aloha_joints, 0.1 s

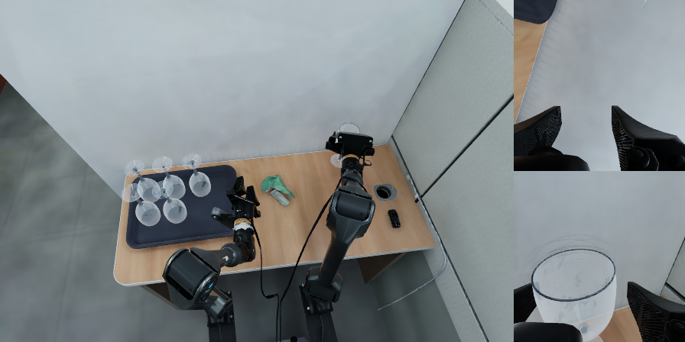R joints -29 110 -60 -17 -29 13, 496 -359 161, 92 -28 -28, -30 -95 -1, 99. L joints -45 82 -16 -41 -64 -102, 322 35 195, 99 -11 -5, 10 49 86, 55. Camera -173 26 1047, 54 -4 -84, -11 -99 -3
[-0.792, 1.437, -0.273, -0.717, -1.120, -1.781, 0.55, -0.503, 1.919, -1.051, -0.296, -0.498, 0.235, 1.00]

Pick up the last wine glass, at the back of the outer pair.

[-0.792, 1.437, -0.273, -0.717, -1.120, -1.781, 0.56, -0.505, 1.923, -1.049, -0.312, -0.504, 0.248, 1.00]
